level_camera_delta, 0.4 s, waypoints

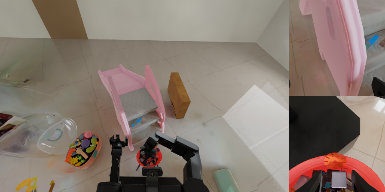R 0 1069 312, -45 72 -53, -76 0 65, 37. L -194 1083 502, -2 36 93, 100 3 1, 99. Camera 1550, 1 75 67, 100 -1 0

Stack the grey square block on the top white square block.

R499515503498502501499
